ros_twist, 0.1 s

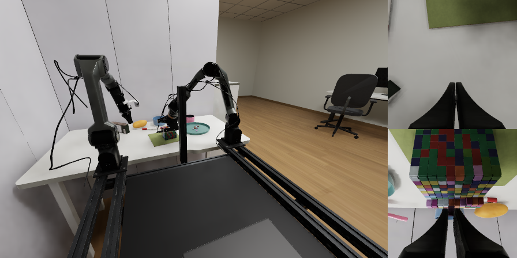R 277 -11 95, 71 5 -71, -6 100 1, 6. L 314 219 135, 0 -26 -97, -100 -5 2, 0. Camera -613 165 442, 85 -34 -39, -37 -93 0

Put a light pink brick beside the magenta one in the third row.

right_twist: {linear: {x: 0.016, y: 0.015, z: -0.021}, angular: {x: 0.05, y: 0.04, z: -0.03}}
right_gripper: {position: 0.003}
left_twist: {linear: {x: 0.000, y: 0.000, z: 0.000}, angular: {x: 0.00, y: 0.00, z: 0.00}}
left_gripper: {position: 0.000}
